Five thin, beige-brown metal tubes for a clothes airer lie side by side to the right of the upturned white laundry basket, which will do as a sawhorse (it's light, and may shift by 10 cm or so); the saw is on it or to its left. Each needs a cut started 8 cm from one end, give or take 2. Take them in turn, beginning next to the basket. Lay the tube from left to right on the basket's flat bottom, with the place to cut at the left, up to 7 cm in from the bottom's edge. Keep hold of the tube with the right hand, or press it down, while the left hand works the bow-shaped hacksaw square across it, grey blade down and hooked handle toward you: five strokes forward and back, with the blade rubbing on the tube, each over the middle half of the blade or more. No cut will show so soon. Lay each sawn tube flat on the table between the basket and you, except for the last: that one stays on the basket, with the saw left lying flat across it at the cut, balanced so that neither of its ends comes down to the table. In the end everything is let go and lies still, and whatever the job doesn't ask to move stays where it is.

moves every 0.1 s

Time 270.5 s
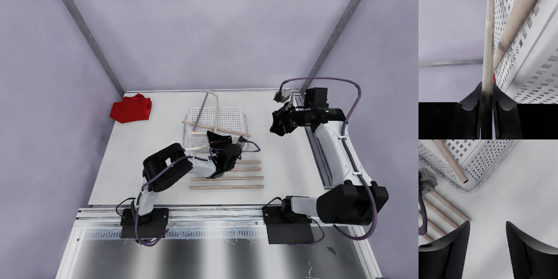C559 R567661361454571554577501564045 L497682368481512597507599489010

hold
hold
hold
hold
hold
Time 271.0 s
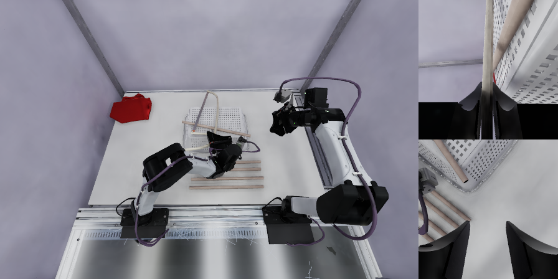C559 R567661361454571554577502564045 L497682367481513597506599488010

hold
hold
L501500501500501500537
L501500501500501500537
L502500501500501500532
L502500501
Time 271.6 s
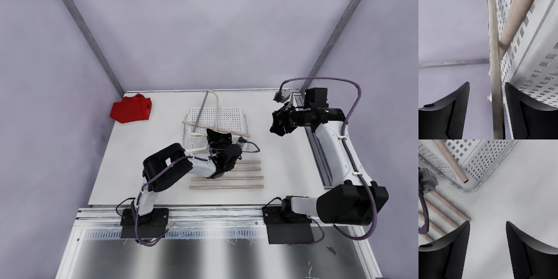C559 R567661361454571553577502564045 L497682367481513597504599488046

L502500500
hold
hold
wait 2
L512500491
L523501481500502499500
